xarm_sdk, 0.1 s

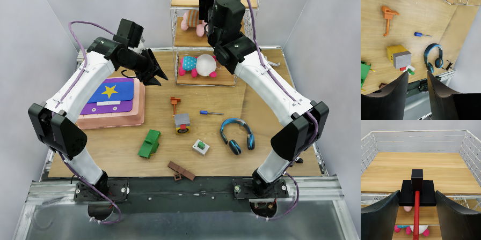R 476 -128 462, 99 -7 9, -7 -100 0, 56. L 345 60 257, 39 -47 -79, 23 -79 57, 29. Camera -167 -19 861, 49 2 -87, -1 -100 -2
right.set_servo_cartesian([475.5, -127.8, 462.2, 2.1, -84.8, 173.8])
right.set_gripper_position(581)
left.set_servo_cartesian([344.9, 60.0, 257.0, 144.1, -11.7, 24.5])
left.set_gripper_position(306)

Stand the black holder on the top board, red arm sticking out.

right.set_servo_cartesian([497.8, -128.3, 459.5, 3.0, -84.9, 172.8])
right.set_gripper_position(152)
left.set_servo_cartesian([344.8, 60.0, 256.9, 144.1, -11.7, 24.5])
left.set_gripper_position(301)
